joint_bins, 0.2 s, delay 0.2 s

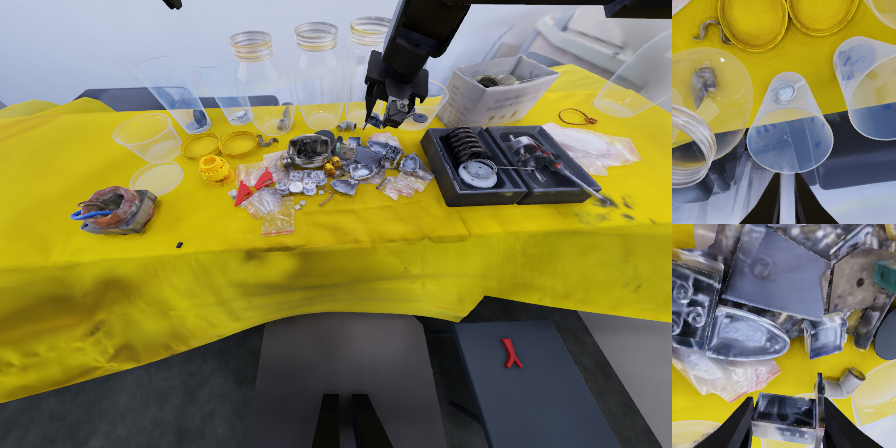R joints -102 23 97 -95 22 71 -23, 592 -57 64, 21 20 -96, 15 96 23, 37. L joints 123 -36 -119 71 -63 -19 85, 663 280 215, 12 -2 -99, 16 99 0, 8. Torso joints 176. Base. Camera 215 26 289, 50 0 -87, 0 -100 -1

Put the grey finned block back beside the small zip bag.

131 128 128 128 129 127 130 78 128 128 128 128 128 128 128 19 128 128 128 128
